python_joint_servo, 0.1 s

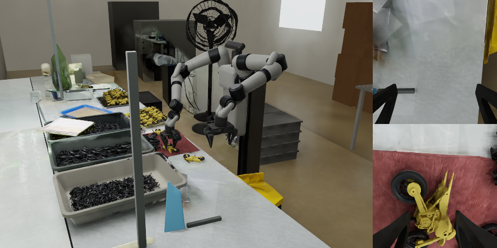R joints -69 16 -94 -86 22 47 -39, 393 -13 34, -1 0 -100, 98 18 -1, 51. L joints -61 101 -63 -100 3 -13 -70, 308 487 243, -1 -2 -100, -100 1 1, 89. Camera 900 1706 829, -31 -89 -34, -94 33 0
right.servo_j([-1.199, 0.275, -1.648, -1.502, 0.381, 0.821, -0.679])
right.gripper.move(0.051)
left.servo_j([-1.063, 1.764, -1.106, -1.745, 0.049, -0.220, -1.218])
left.gripper.move(0.089)

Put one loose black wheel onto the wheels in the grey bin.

right.servo_j([-1.221, 0.287, -1.644, -1.524, 0.391, 0.829, -0.688])
right.gripper.move(0.053)
